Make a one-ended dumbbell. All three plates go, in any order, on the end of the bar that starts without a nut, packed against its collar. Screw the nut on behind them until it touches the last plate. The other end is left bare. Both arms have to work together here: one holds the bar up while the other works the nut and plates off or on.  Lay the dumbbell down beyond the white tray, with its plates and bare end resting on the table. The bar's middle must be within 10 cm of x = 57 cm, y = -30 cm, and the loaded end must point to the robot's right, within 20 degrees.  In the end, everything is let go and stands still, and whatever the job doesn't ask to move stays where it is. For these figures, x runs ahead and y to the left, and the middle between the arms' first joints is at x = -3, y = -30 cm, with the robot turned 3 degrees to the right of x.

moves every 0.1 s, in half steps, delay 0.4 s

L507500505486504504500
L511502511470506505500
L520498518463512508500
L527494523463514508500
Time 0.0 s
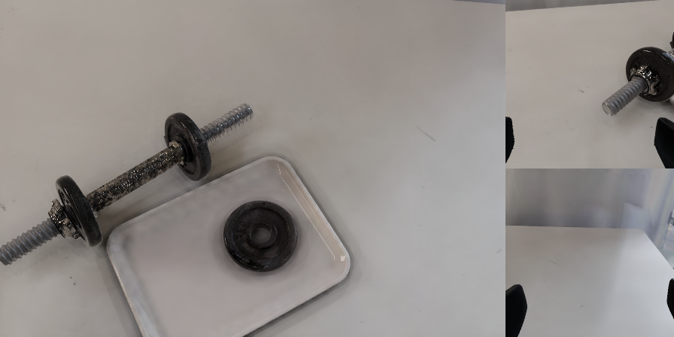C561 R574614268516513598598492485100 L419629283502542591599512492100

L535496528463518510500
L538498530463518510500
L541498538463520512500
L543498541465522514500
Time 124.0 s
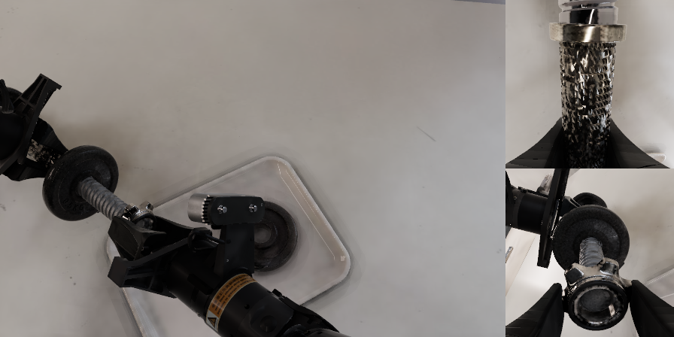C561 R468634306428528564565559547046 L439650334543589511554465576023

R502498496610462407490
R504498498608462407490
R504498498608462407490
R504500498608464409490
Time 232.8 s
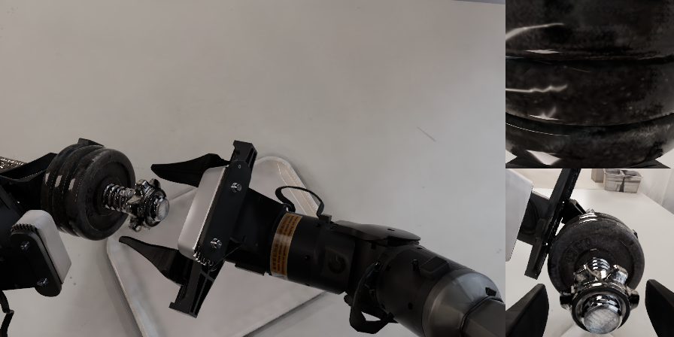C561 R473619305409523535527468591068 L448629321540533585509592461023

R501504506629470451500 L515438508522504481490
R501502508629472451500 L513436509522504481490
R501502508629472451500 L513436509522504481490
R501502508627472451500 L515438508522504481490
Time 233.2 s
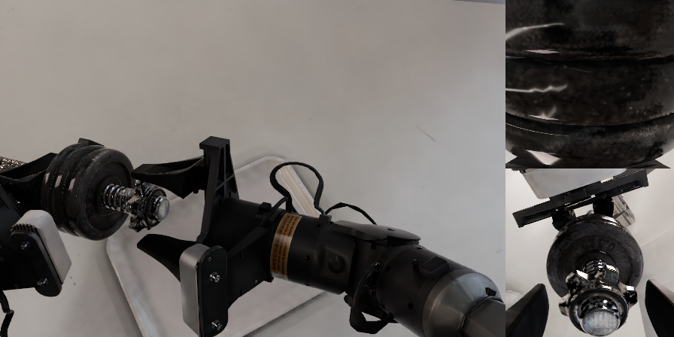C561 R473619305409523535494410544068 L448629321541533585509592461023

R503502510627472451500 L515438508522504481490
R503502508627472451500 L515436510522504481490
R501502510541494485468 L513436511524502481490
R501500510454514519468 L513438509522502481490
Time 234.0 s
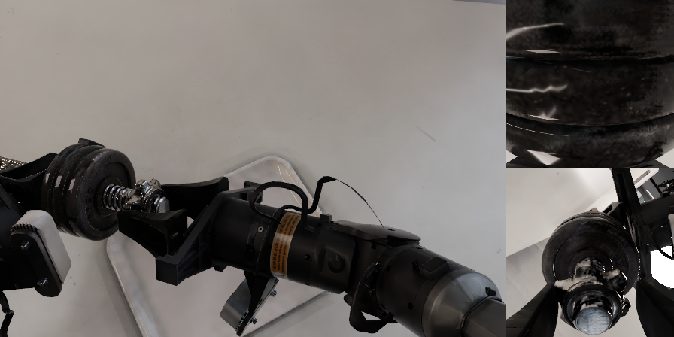C561 R474620305410525535458436436045 L448629321541532585509592461023

R499500506363534556490 L513438509522504481490
R499502506361534556490 L513438509522504481490
R499502506359534556490 L513438511522504481490
R499502506359534556490 L513438511522504481490
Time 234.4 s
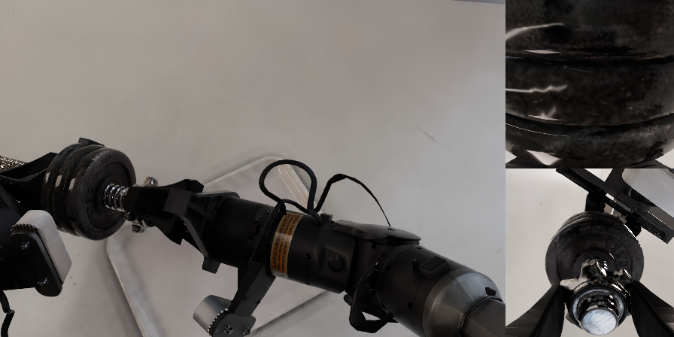C561 R473619305409524535476403503045 L448628321541532585509592461023

R499502506359534556490 L513436511522502481490
R498502504359534556490 L515436510522502481490
R498504504361534556490 L513438511522502481490
R498504504361534556490 L511436511522502481490
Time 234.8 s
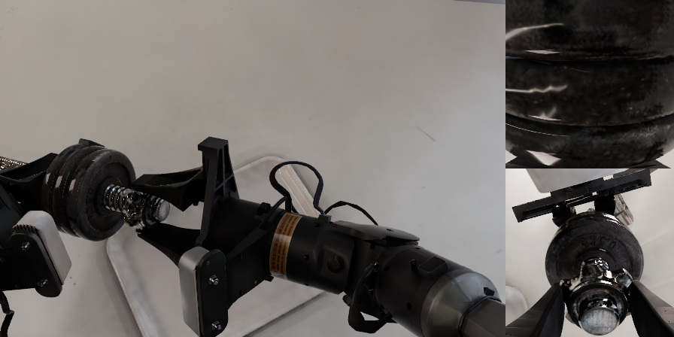C561 R473619306410523536510430571045 L448629321541533585508592461023

R496504504359534556490 L511436511524502481490
R496504504359534556490 L511436511522502481490
R496504502359534556490 L511434511524502481490
R496504502361532556490 L511436511524502481490
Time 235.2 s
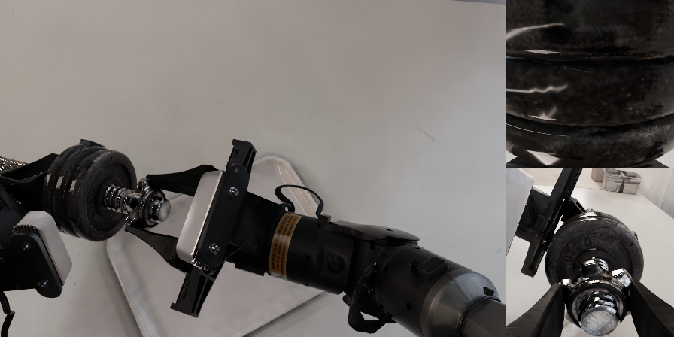C561 R473620306410523537538502592045 L449629320541533585508592461023

R496502502361532556490 L511434511524502483490
R494502501361532556490 L511434511524502481490
R494502501450512522524 L511436511524502481490
R494500501537490488524 L511436511524502481490
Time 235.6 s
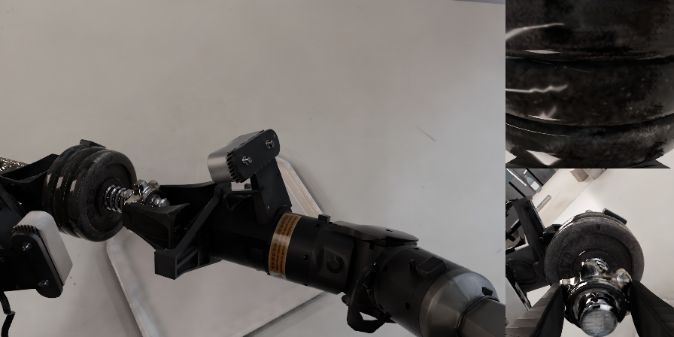C561 R473620306410524537542574552045 L449629320541533585508592461023

R496500500600476462515 L511436511524502481490
R498500502624470454500 L511436511524504481490
R498502502629468451500 L511434511524504481490
R498502502631468449500 L513434511524504481490
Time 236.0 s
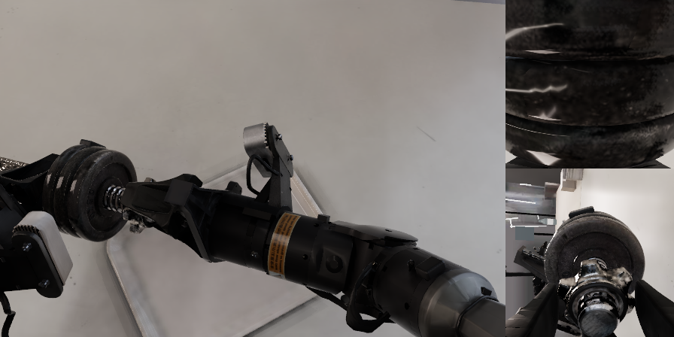C561 R473620306410524536532593516067 L449629320541533585509592461023

R498502502631468449500 L515436510524504481490
R498504504631468449500 L515436510524504481490
R499504506631470449500 L515434510524504481490
R499504506631470449500 L513434511524504481490
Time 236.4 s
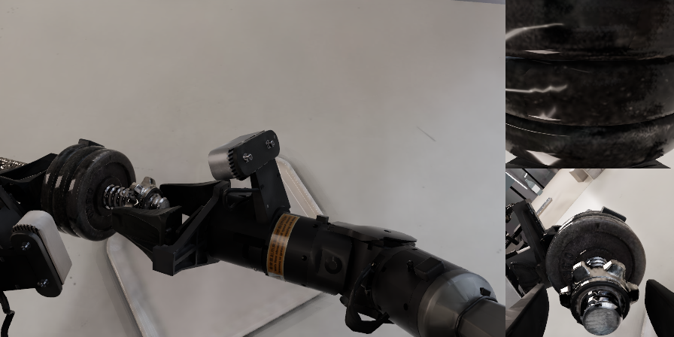C561 R473620306410524536543547577068 L448629321541533585509592461023

R501504506631470449500 L513436511524504481490
R501506508629470449500 L515436510524504481490
R501506508629470449500 L515434510524504481490
R499504508631470449500 L515434510524504481490
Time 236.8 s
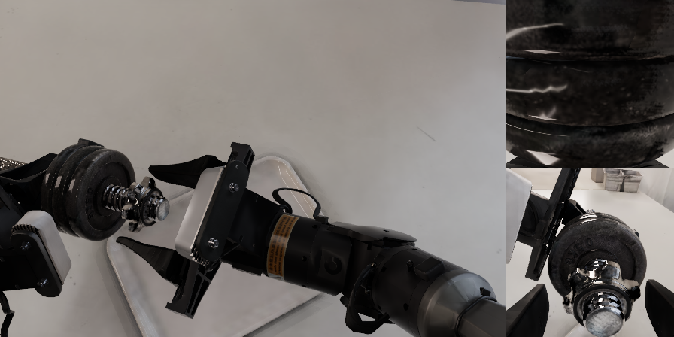C561 R473619305409523536528469591068 L448629321541533585509592461023

R499504508631470449500 L515436510522504481490
R499504510631472449500 L515436510524504481490
R499502510629472449500 L513436511522504481490
R501502512629472451500 L513434511524504481490
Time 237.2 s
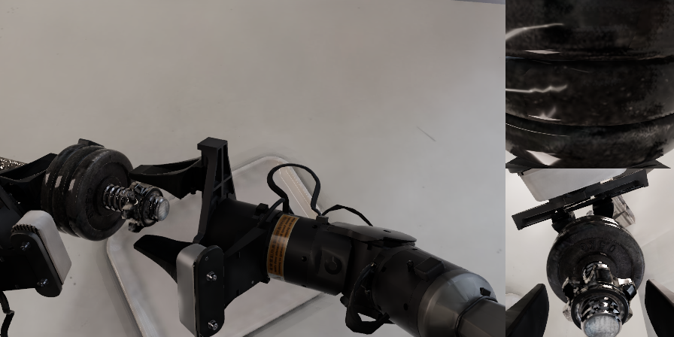C561 R472619305409523535495411545068 L448629321541533585509592461023

R501500512629472451500 L515436510522504481490
R499498512629472451500 L515436510524504481490
R499498510585482468500 L515436510522504481490
R499496510541492485500 L515434510524504481490
